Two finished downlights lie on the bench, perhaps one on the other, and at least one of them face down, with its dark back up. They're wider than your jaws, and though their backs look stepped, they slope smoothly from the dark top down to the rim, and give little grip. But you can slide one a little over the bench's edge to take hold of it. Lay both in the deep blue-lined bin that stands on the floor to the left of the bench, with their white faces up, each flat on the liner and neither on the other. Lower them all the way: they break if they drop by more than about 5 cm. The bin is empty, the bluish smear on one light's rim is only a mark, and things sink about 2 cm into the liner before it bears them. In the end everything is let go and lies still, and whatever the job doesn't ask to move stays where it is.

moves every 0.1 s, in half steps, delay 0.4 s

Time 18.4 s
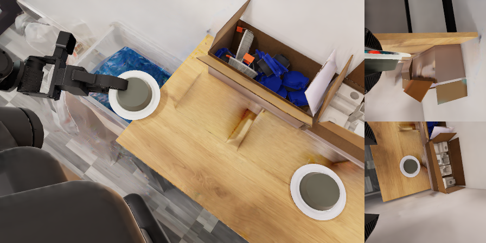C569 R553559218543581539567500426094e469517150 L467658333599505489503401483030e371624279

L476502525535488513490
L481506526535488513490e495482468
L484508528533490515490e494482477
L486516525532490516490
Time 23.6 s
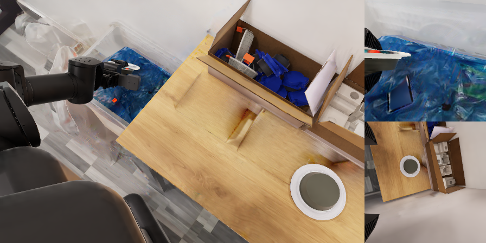C569 R553559218543581539567500426094e469517150 L441749403518577561479564426030e401637316

L502500504
L502496504
L502496504
L499498504
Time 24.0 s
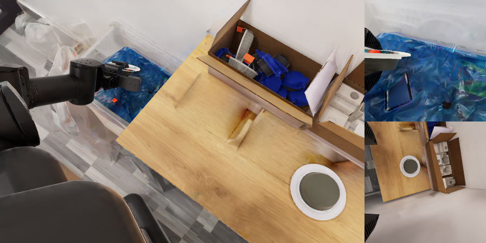C569 R553559218543581539567500426094e469517150 L441752403518577561479564426030e403638316

L499498504
L501498503
hold
hold
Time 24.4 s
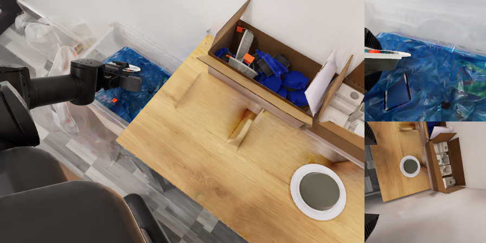C569 R553559218543581539567500426094e469517150 L442752403519577561479564426030e403638316

L500502500500502500518
L499506497500502500518
L495510490500500500533
L493510481500498500524
L489508469497500501522
L488504464497500501513
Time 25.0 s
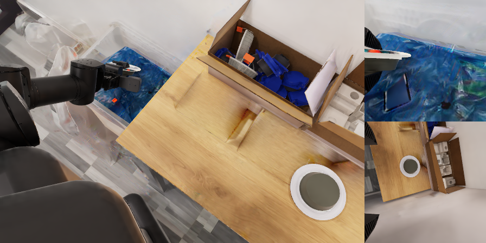C569 R553559218543581539567500426094e469517150 L442752403519576562479565427031e404639316

L487472472
L491440480500500500496
L495412478499498497500
L499404461496496495500
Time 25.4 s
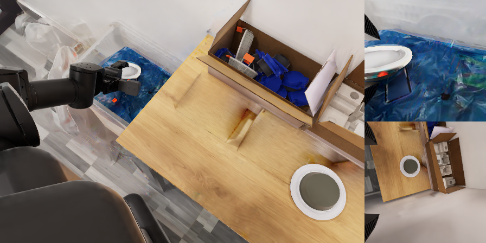C569 R553559218543581539567500426094e469517150 L441753400519576562478565427064e402639315

L506400454493494488500
L511400450492492483500
L511398450493494481500
L514400449490494482500
